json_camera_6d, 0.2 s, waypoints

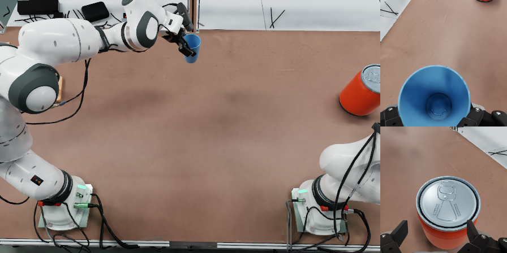R 935 -191 1063, -66 -2 75, 45 -81 38, 88. L 6 -335 1097, 57 22 79, 26 86 -43, 76. Camera 1144, 0 -45 -89
{"right": {"position": [0.935, -0.191, 1.063], "rotation": [-0.601, -0.586, -0.544, 0.449, -0.810, 0.377], "gripper": 0.088}, "left": {"position": [0.006, -0.335, 1.097], "rotation": [0.775, -0.455, -0.439, 0.262, 0.863, -0.432], "gripper": 0.076}}

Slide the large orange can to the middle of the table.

{"right": {"position": [1.001, -0.150, 1.099], "rotation": [-0.599, -0.589, -0.543, 0.419, -0.808, 0.415], "gripper": 0.088}, "left": {"position": [0.007, -0.331, 1.093], "rotation": [0.777, -0.463, -0.427, 0.268, 0.857, -0.441], "gripper": 0.036}}
